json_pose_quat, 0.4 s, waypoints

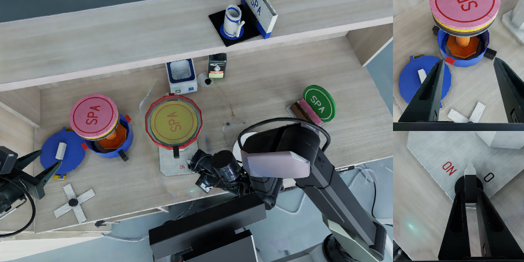R 306 -55 31, 61 47 -64, 61 -80 -1, 10. L 392 278 222, 62 -61 -50, -71 -70 -1, 50. Camera 140 0 792, 34 -12 -93, -32 -95 0
{"right": {"position": [0.306, -0.055, 0.031], "rotation": [0.138, -0.859, -0.289, -0.399], "gripper": 0.010}, "left": {"position": [0.392, 0.278, 0.222], "rotation": [0.190, 0.798, -0.334, 0.465], "gripper": 0.050}}

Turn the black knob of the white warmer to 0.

{"right": {"position": [0.305, -0.051, 0.031], "rotation": [0.075, -0.890, -0.160, -0.421], "gripper": 0.005}, "left": {"gripper": 0.051}}
